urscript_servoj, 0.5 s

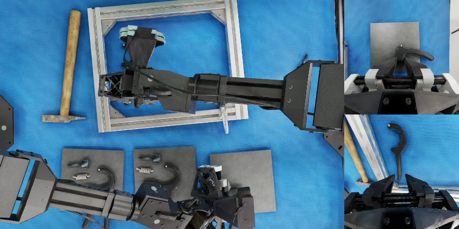R joints -8 40 -16 1 53 86, 78 89 37, 2 24 -97, -8 -97 -24, 30. L joints -20 43 -15 24 32 -40, -168 -136 32, 3 -57 -82, -100 -5 0, 19. Camera 1 -3 836, 2 -1 -100, -2 -100 1
servoj([-0.1407, 0.6961, -0.2872, 0.0167, 0.9188, 1.5004]) # right
rq_move(134) # right
servoj([-0.3424, 0.7452, -0.2660, 0.4273, 0.5543, -0.6919]) # left
rq_move(178) # left

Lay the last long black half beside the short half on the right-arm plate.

rq_move(137) # right
servoj([-0.3425, 0.7331, -0.2675, 0.4321, 0.5517, -0.6935]) # left
rq_move(255) # left
